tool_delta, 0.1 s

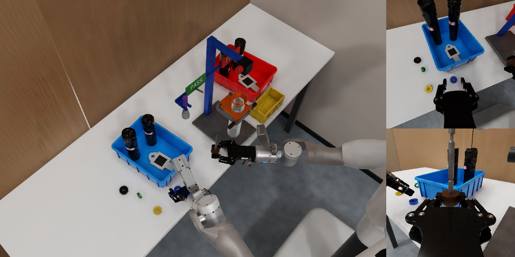R 78 1102 623, -100 0 5, 5 0 100, 30. L -45 1132 503, -37 71 60, 85 0 53, 47. Camera 1183, 0 84 55, 100 0 0

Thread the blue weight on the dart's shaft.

R498498500500499500470 L500500500500500500501
